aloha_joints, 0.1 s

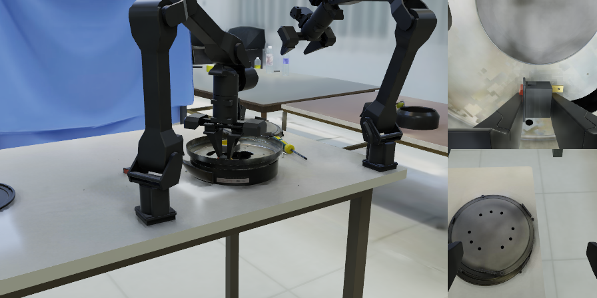R joints 1 71 73 -44 -1 1, 354 -301 273, 74 3 -67, 2 -100 -2, 86. L joints -63 89 58 -60 -1 -11, 116 87 64, 0 2 -100, -79 -61 -2, 15. Camera -805 625 385, 83 -48 -28, -50 -86 0
[-1.091, 1.556, 1.012, -1.047, -0.010, -0.186, 0.18, 0.020, 1.244, 1.277, -0.772, -0.013, 0.011, 1.00]

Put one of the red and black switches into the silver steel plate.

[-1.091, 1.556, 1.012, -1.047, -0.010, -0.186, 0.47, 0.020, 1.244, 1.277, -0.772, -0.013, 0.011, 1.00]
